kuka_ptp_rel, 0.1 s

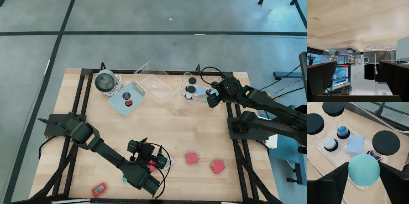R joints -40 42 26 -37 11 14, 169 -320 107, 53 32 -78, 51 -86 -1, 46. L joints -32 137 115 -79 -59 -103, -116 20 122, 77 -40 -50, 45 89 -1, 75. Camera -264 23 935, 41 0 -91, 2 -100 1

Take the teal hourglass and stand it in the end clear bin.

R: PTP_REL {A1 -0.16, A2 -0.17, A3 -0.03, A4 -0.08, A5 -0.10, A6 -0.14}
R: GRIP(61.6)
L: GRIP(75.5)
